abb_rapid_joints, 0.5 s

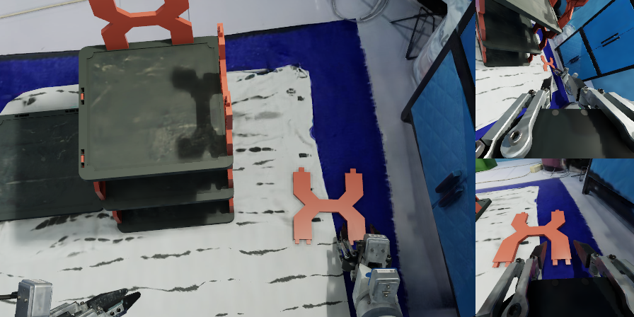R joints -78 73 -1 75 29 9 28, 393 -199 20, 82 -11 -57, -14 -99 -2, 55. L joints 67 19 32 -123 -103 -16 35, 251 216 363, 44 -75 -48, -33 -64 69, 31. Camera 109 79 1188, 37 -4 -93, -12 -99 0
T_ROB_R: MoveAbsJ [-78.4,73.5,-0.5,75.5,28.6,9.3,28.4], vmax, fine, tool0;
T_ROB_R: g_MoveTo 54.8;
T_ROB_L: MoveAbsJ [67.1,18.9,32.3,-123.2,-103.2,-15.5,35.0], vmax, fine, tool0;
T_ROB_L: g_MoveTo 31.4;

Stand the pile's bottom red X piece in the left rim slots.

T_ROB_R: MoveAbsJ [-76.9,72.9,-2.7,73.5,30.1,10.9,28.9], vmax, fine, tool0;
T_ROB_R: g_MoveTo 55.6;
T_ROB_L: g_MoveTo 32.5;
